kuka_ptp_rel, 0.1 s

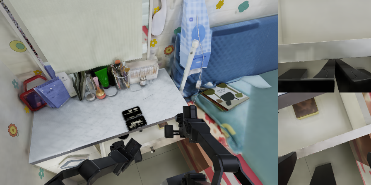R joints -17 74 33 -27 0 -1, 247 -305 17, 35 -10 -93, -27 -96 0, 85. L joints -53 108 42 -12 -16 -51, 224 13 -68, 35 0 -94, 0 -100 0, 0. Camera 7 -15 747, 60 -16 -79, -26 -97 0

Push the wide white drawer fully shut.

R: GRIP(86.0)
L: PTP_REL {A1 0.65, A2 0.44, A3 0.37, A4 0.73, A5 -0.47, A6 0.59}
